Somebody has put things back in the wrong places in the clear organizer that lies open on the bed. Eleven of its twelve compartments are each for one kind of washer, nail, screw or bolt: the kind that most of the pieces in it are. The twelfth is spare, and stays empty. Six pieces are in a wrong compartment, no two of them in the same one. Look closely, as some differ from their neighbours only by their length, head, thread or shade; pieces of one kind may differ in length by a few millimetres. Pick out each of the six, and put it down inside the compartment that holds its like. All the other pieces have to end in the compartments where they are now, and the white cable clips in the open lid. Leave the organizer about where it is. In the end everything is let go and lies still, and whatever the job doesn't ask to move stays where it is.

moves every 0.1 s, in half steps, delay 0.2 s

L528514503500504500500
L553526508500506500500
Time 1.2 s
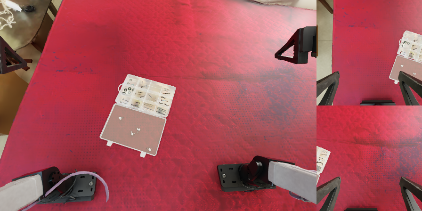C567 R586568314496587549600500508090 L409568303498589546600501503090

L573536510500508500500
L551520508
L547516511506498501500
L553520514506498501500
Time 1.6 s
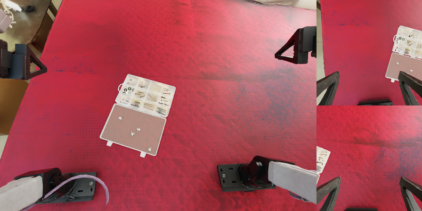C567 R586568314496587549600500508090 L418573304502590543600500495090

L567528513504502500500
L549520511
L547518515506498501500
L553522516506498501500
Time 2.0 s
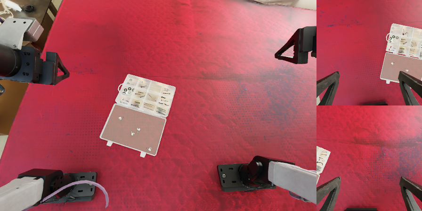C567 R586568314496587549600500508090 L429578305504590543599500490090

L566534517504500502500
L551526516502498500500
L548528519502498500500
L554528520502498500500
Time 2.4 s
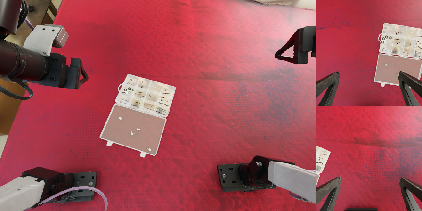C567 R586568314496587549600500508090 L439583306506590543599501485090

L568536520502502502500
L555530516
L550530518502498500500
L554528518504498500500
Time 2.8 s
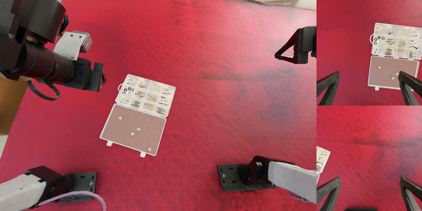C567 R586568314496587549600500508090 L450588308508591542598501481090

L568536518504502500500
L555530514
L553530516502500500500
L556530518504500500500
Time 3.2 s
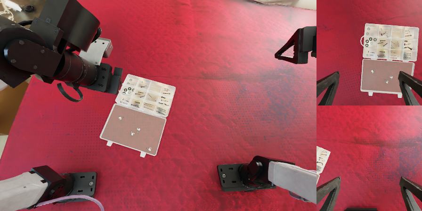C567 R586568314496587549600500508090 L460593310509591541597500477090

L566534519502504500500
L557526516
L546518519504500500500
L542508519506500499500
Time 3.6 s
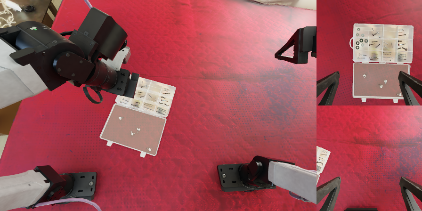C567 R586568314496587549600500508090 L469600311510591539596501473090

L542506519506500499500
L538502518506500499500
L532498520506498499500
L526496517506498499500
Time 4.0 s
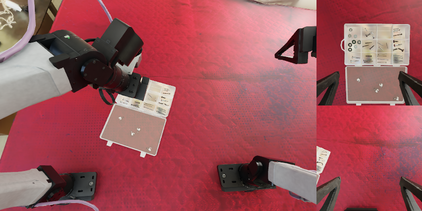C567 R586568314496587549600500508090 L475604311511592538596501471090

L522496517506498499500
L521496514
L521498514
L521498512504498500500
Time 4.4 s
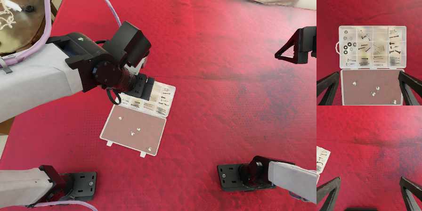C567 R586568314496587549600500508090 L480605313512591539595500470090

L517496512
L511492511
L507490511
L505490511
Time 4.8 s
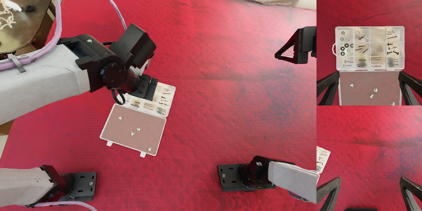C567 R586568314496587549600500508090 L482607313512591539595500470090

L505490511
L503492508
L500496504
hold
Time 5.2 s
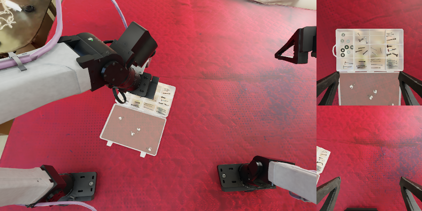C567 R586568314496587549600500508090 L482606314512591540595500470090

hold
hold
hold
L489528507487498505460
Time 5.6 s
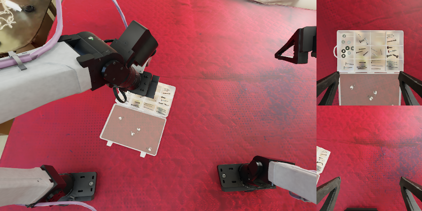C567 R586568314496587549600500508090 L483605315512590541596501471090

L476554515475496507460
L479552512475498505460
L462554516471496507469
L456548517469498505479
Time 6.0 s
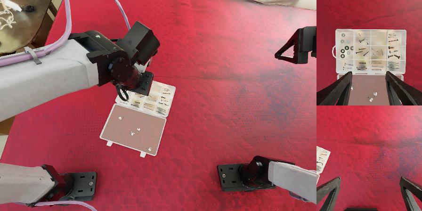C567 R586568314496587549600500508090 L483608316510592538596501472050

L462542520472500503494
L454552519467500504500
L452554515465502506500
L458546513467502504500
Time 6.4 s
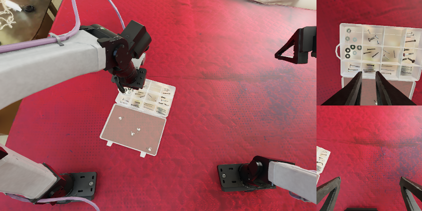C567 R586568314496587549600500508090 L476617322504597525597502477020

L463550506467500504500
L472548495470502503500
L479546490472502503500
L479542488473502503500
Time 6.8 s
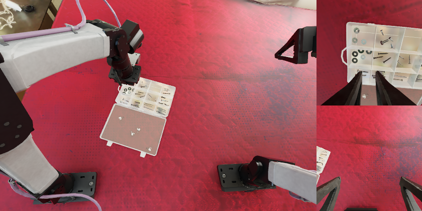C567 R586568314496587549600500508090 L470624328501599513598502479020

L481532488478500502500
L485526486484500500500
L490522483486502498500
L492522483488502499500
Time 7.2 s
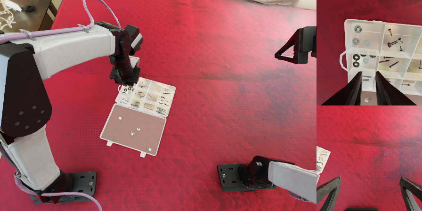C567 R586568314496587549600500508090 L468631329498600504598502480020

L492526483490502499500
L492530483490502499500
L492530483490502499500
L492528483490502499500
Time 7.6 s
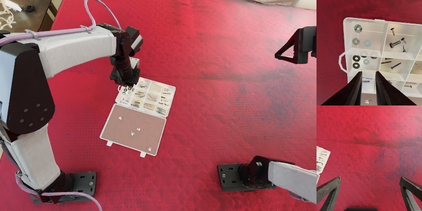C567 R586568314496587549600500508090 L468632329498600503598502480020

L490524481490500499500
L490520481490500499500
L490518481490500499500
L490516481490500499500
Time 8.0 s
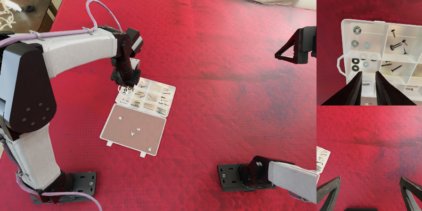C567 R586568314496587549600500508090 L468634329498600503598502479020

L490516481490500499500
L490514483492500499500
L493510487494502499500
L497504494
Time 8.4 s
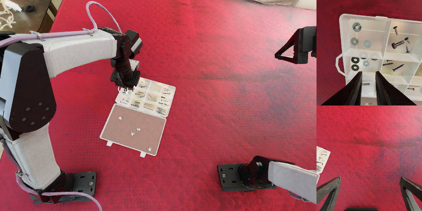C567 R586568314496587549600500508090 L468635328499600502598502480020

hold
hold
hold
L496510502
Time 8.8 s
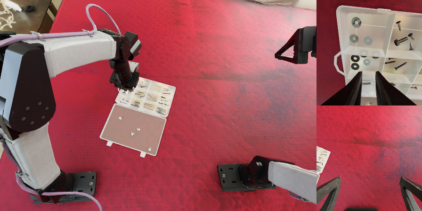C567 R586568314496587549600500508090 L467636327499600499598501479020

L494520501
L494522501
L496524502
L502520504
L503520506
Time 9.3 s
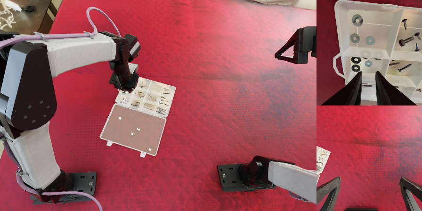C567 R586568314496587549600500508090 L466638326499600498598501479020

L501516506
L502516504
L502516502
L502518502
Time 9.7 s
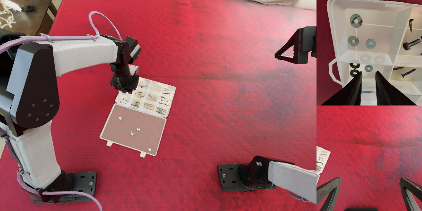C567 R586568314496587549600500508090 L466641327499600498598501479020

L502514502
L502508504
L502504502
L502504502
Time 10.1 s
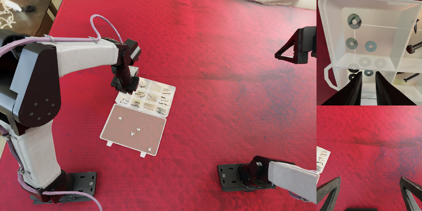C567 R586568314496587549600500508090 L466643327499600499598501479020

L502504502
L502504502
L502504502
L500504502
L500504502
hold
L500502500500498500490
L500500500500498500490
L500500498500500500495
hold
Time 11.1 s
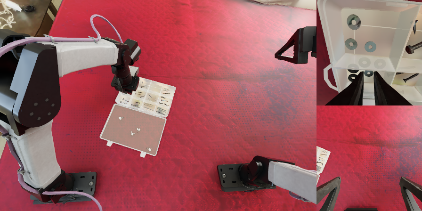C567 R586568314496587549600500508090 L466643327499600499598500479014

L498478498
L500456498
L500428502
L502400502
L503410510
L503428512
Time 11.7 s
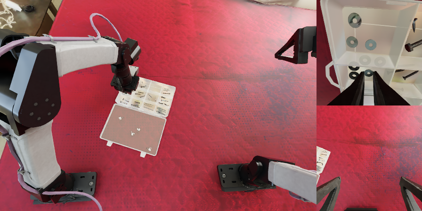C567 R586568314496587549600500508090 L466641327499600498598501479012

L501450510
L499460510
L499466508
L498472504
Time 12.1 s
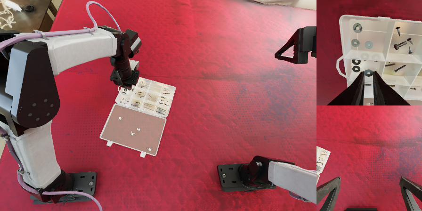C567 R586568314496587549600500508090 L467635329499600499598501479012

L498476502
L498476502
L498476502
L498480502
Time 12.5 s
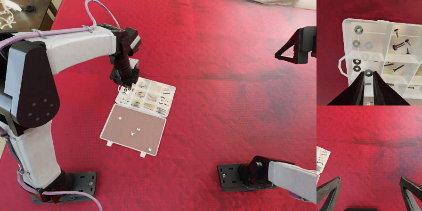C567 R586568314496587549600500508090 L467634330499600499598501479012

L498486500
L500488500
L502490502
L502490502
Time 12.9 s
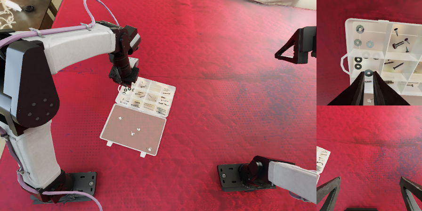C567 R586568314496587549600500508090 L467633329499600498598501479012

L502492502
L502492502
L502494502
L502494502
L502494502
hold
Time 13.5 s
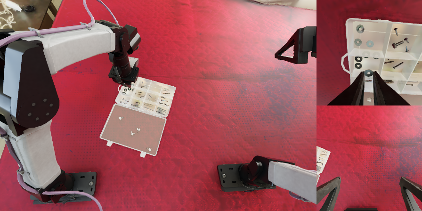C567 R586568314496587549600500508090 L467632330499600498598501479012

hold
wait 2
L503490512
L505478525
L510484541
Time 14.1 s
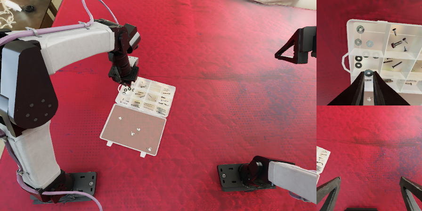C567 R586568314496587549600500508090 L467631330499600499598500479012

L507508547
L500546534487500507500
L496568522483500508500
L494574503483500508500
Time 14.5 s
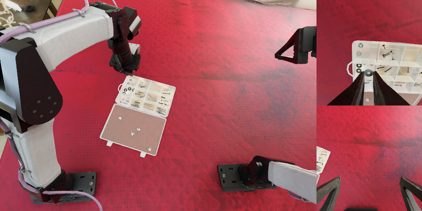C567 R586568314496587549600500508090 L470623338503600507598499479012

L494572495487502505500
L493562491489500505500
L495564493492500503500
L494566495492500503500
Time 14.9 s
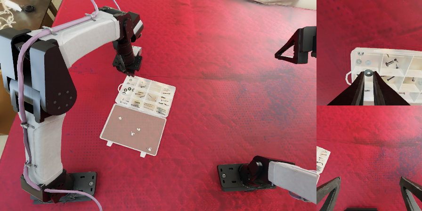C567 R586568314496587549600500508090 L470630341501600503598500479012

L493568493492500503500
L493568493491500505500
L493562491491500505500
L495560493492500503500
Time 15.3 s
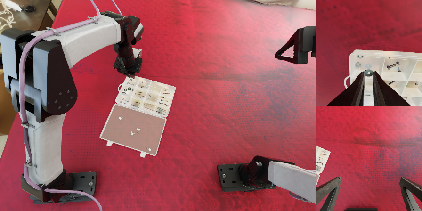C567 R586568314496587549600500508090 L470633342501600503598500478012

L495562491492500503500
L493564491492500503500
L493560489491500505507
L493554489489500505507
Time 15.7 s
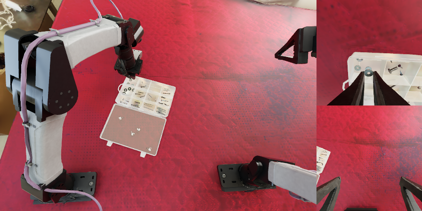C567 R586568314496587549600500508090 L470635342501600503598500478012

L493548491491500505505
L493546489492500503500
L495542491492500503500
L493542489492500503500
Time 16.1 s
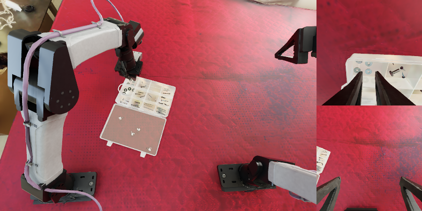C567 R586568314496587549600500508090 L470637342501600503598500478019

L493536491492500503500
L495524493494500503500
L496510498
hold
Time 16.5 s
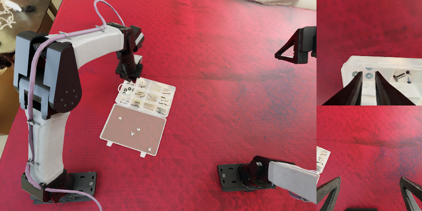C567 R586568314496587549600500508090 L469641341500600500598500478019

L502496500
L502496500
L502496500
L502496500
L502496500
L502496500
L502496500
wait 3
L500476500
L500454500
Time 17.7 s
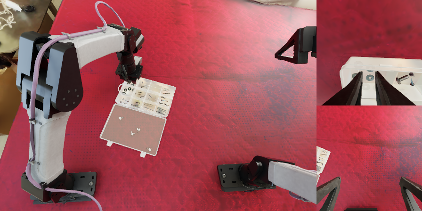C567 R586568314496587549600500508090 L469642341499600499598501478019

L500430500
L500414498
L505418491500514500491
L508428485500530500491
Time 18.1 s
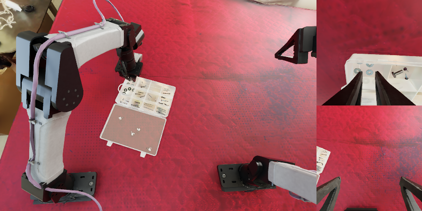C567 R586568314496587549600500508090 L469637341499600499598501478019

L515448475500544500495
L523458472502550498500
L539464472504554498500
L546468469504556496500
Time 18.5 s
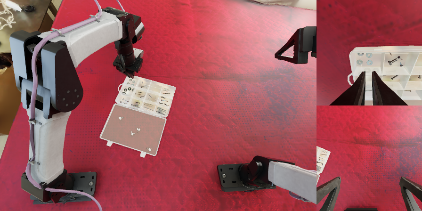C567 R586568314496587549600500508090 L470631341498600497594500467009

L548474465502556498500
L548478463502556498500
L553476462502556498500
L555476460504556498500
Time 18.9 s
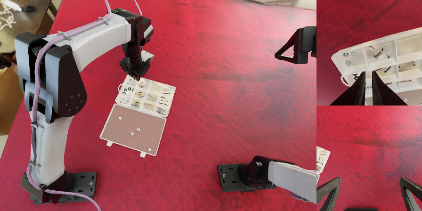C567 R586568314496587549600500508090 L477630337498600498582500443009

L557476458504556496500
L557476458504554496500
L557476462504554496500
L556476464504554496500
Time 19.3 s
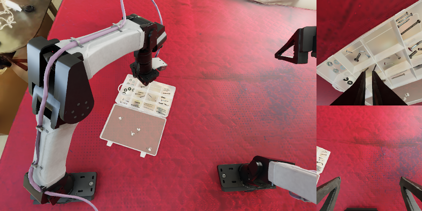C567 R586568314496587549600500508090 L486630332498600497566499425009

L556476466504554496500
L556476470504554496500
L551480471504554496500
L545488471502554498500
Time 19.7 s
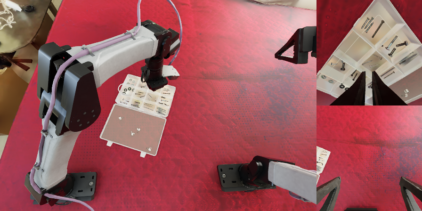C567 R586568314496587549600500508090 L496629325498600498540499409009

L537500472500554500500
L535506476500554500500
L526524483500552502500
L518536486500548502500
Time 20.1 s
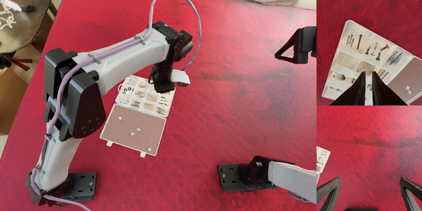C567 R586568314496587549600500508090 L505626321500600500515500401009

L513540491500540502500
L509534495500528502500
L506534497500518502500
L504534496500510500500
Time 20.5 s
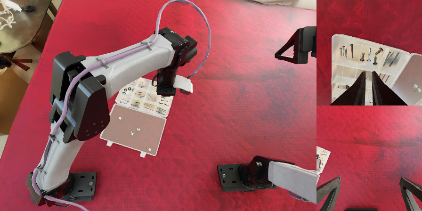C567 R586568314496587549600500508090 L507628320500600500495500400009

L502534496500506500500
L502534496
L506530499
L506530499
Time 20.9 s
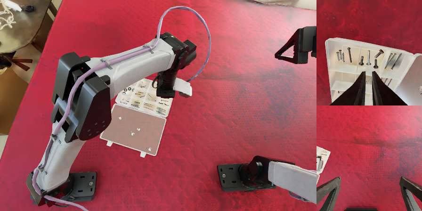C567 R586568314496587549600500508090 L508632319499600499489499401009

L504528496
L502524496
L501522494
L501520494
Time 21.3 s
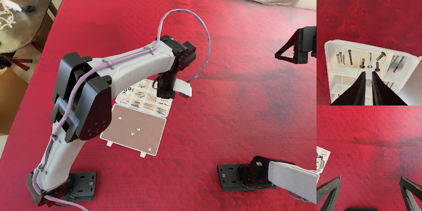C567 R586568314496587549600500508090 L508633320500600500489500401009

L501518494
L501516494
L503514494
L502510496
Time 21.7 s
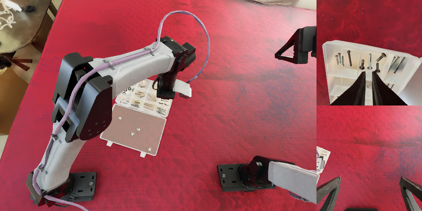C567 R586568314496587549600500508090 L508634320500600500489500401009

L502506498
hold
hold
hold
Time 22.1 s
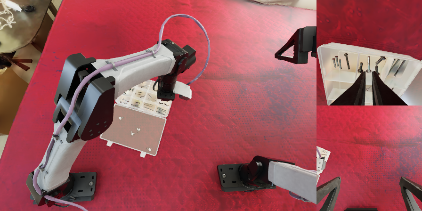C567 R586568314496587549600500508090 L509636319500600500488500401009

hold
L500510500500502500500
L502520500
L502518500
L502520500
L502518500
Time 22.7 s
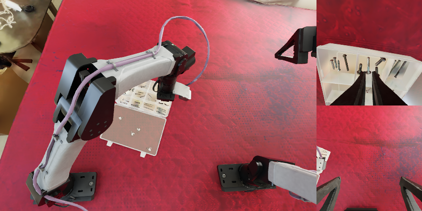C567 R586568314496587549600500508090 L508638319499600500487500401009

L502518500
L504514502
L504516502
L504518502
